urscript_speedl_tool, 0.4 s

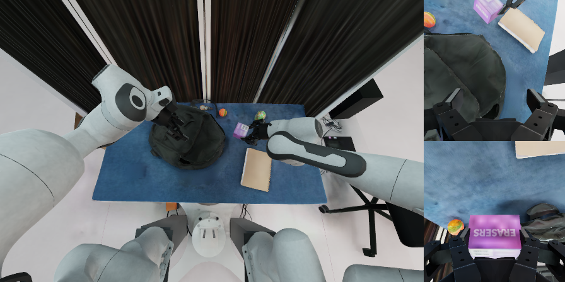R 181 731 331, -58 76 29, -41 3 -91, 57. L -108 597 277, 53 84 -11, 30 -31 -90, 85. Camera 848, 1 93 36, 100 -1 0

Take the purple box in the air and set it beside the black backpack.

speedl(in_tool([0.078, -0.019, 0.074, 0.03, 0.01, 0.04]), a=5) # right
rq_move(116) # right
speedl(in_tool([-0.039, 0.008, 0.025, -0.09, 0.24, -0.52]), a=5) # left
rq_move(1) # left
